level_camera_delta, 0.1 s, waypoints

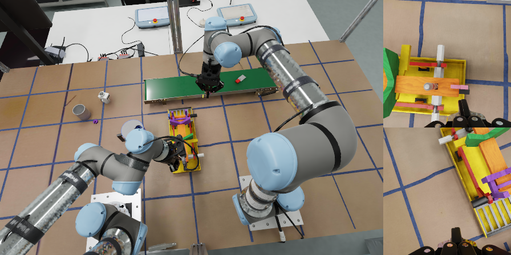R 61 761 519, -6 97 -24, -97 0 23, 0. L -73 819 227, 33 94 8, 23 0 -97, 0. Camera 1019, -2 91 42, 100 2 0

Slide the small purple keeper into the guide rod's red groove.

R500500499500499500499 L430500610499465509500
